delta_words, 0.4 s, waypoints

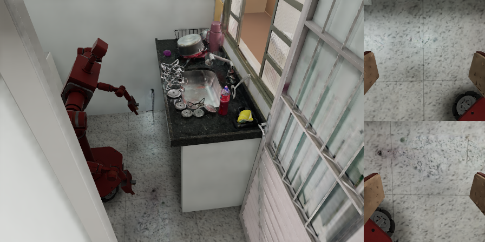R -359 1620 1064, 30 95 4, 14 0 -99, 74. L -433 1576 1898, 36 93 0, 12 -5 -99, 74. Base. Head 0 42. Camera 1161, 0 67 74, 100 0 0

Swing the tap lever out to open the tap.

R tipaway 0 L right 22 up 135 away 82 tipnear 9 cw 6 tipright 2 B500500500
